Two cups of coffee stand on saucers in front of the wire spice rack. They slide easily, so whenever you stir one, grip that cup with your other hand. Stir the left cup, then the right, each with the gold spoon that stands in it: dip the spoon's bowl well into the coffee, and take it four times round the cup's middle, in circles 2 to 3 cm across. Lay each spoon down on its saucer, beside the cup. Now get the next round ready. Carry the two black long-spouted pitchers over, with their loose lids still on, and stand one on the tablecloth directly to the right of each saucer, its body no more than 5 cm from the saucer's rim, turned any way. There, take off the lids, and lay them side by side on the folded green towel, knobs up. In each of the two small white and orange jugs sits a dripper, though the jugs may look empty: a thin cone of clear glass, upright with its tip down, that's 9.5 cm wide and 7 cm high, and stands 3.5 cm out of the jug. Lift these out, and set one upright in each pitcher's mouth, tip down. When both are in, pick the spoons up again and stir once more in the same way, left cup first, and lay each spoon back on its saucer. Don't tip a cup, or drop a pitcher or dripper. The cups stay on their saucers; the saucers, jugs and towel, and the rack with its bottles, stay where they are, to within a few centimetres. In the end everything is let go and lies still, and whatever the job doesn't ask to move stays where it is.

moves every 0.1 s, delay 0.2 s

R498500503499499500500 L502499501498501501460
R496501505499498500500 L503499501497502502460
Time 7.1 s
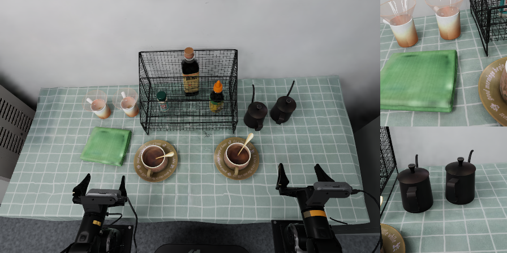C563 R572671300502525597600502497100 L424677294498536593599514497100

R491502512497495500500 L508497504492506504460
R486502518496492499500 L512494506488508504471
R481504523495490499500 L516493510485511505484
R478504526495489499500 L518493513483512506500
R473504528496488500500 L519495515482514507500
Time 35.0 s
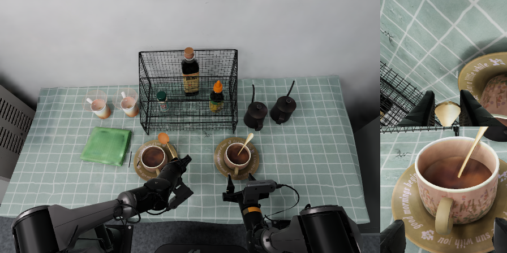C563 R531697300491548587600506507064 L478690308514580559420544460016

L486525484501518520490
L484525484501518520490
L484524484501517520490
L487517490501512514490
L487516492501509511490
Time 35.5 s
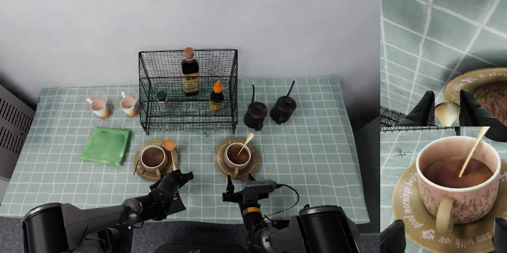C563 R531697300491548587600506507064 L475699300510582556404522484016

L487516494501508510490
L489514495501507508490
L491514497501504504490
L493514499501502501490
L493514499501502500490
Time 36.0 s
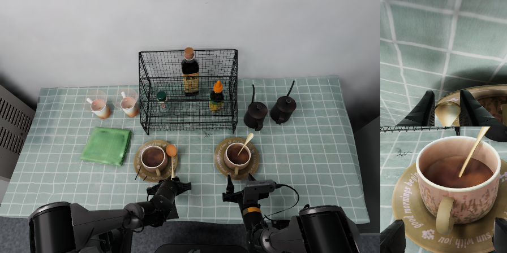C563 R531697300491548587600506507064 L473703298509583555401515493016

L494510500
L494510500501500500490
L493511501
L492511501500499500490
L492510501
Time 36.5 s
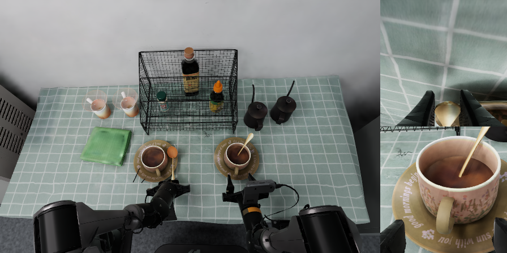C563 R531697300491548587600505507064 L473706297513582556402518495016

L493509501
L492507502
L492505502
L492505502
L492504502
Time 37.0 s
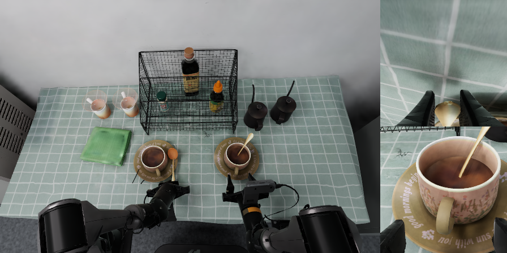C563 R531697300491548587600505507064 L473708297515582555402520496016

L492504502
L493503502
L495502502
L497501501
L498500501
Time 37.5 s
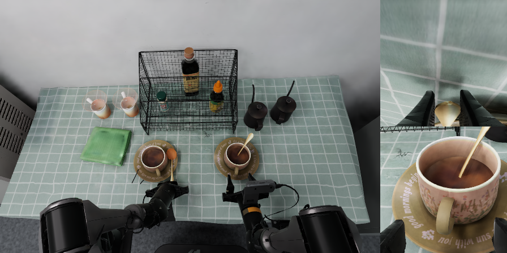C563 R531697300491548587600505507064 L471709297513583555402518496016

L498500501
L498500501
L498500501
hold
hold
hold
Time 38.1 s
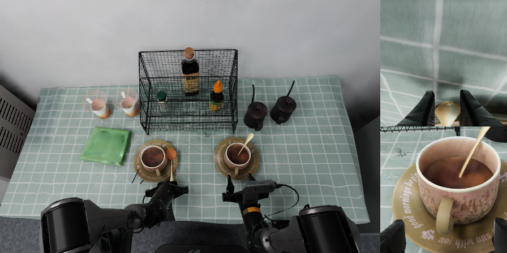C563 R531697300491548587600505507064 L471709297513582555402518496016

hold
hold
R500502501500501499500 L500500500500500500515
R500503503500502499500 L500500500500500500515
R501506507499504498500 L500498500500500500511
R501508511499506497500 L502496499
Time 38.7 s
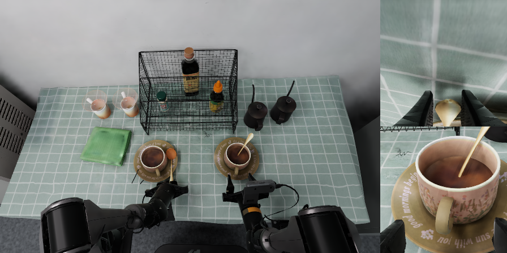C563 R531698300492548587600504507064 L471709297512582556402517495029

R499510512499506498500 L502488498
R498511512498505498500 L503479497
R498509509498504500500 L507472497500499497507
R497508507498503501500 L510469497499496495506
R496506504 L517471500497491492500
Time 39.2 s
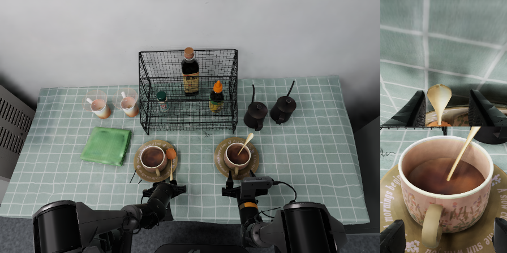C563 R533701305501548588600497500064 L469704297510582556402517492035

R496504502498501502500 L521474503496487490500
R496503501498501503500 L525477505495484488500
R497503500498501503500 L526479507495482487500
R497502500499501503500 L526481508494481486500
R497502500499502503500 L525483509494481487500
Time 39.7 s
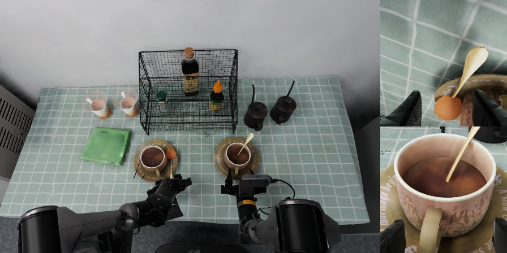C563 R533702305501548587600497500064 L476695298509584554408528473036

R497502500 L525483509494480487500
R498501500 L526483509493480487500
R500501500499500500460 L526483509493479486500
R501501500500500500460 L526483509493480486500
R501500500500500500460 L526483509493480486500
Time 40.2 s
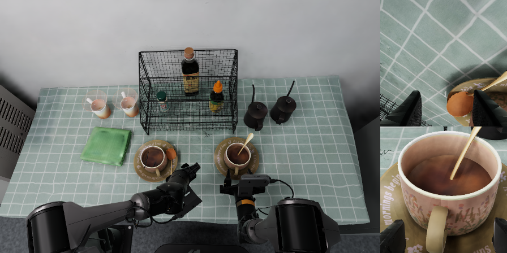C563 R532702305501549587600499499050 L484690302507586550425538445036

R500500500500500500470 L526483510493480486500
R501500500500500499484 L526483510493479486500
R500500500500500499490 L526483511493480486500
R500500500500500499490 L526483511492480486500
R500500500500500499490 L527484511492480486500
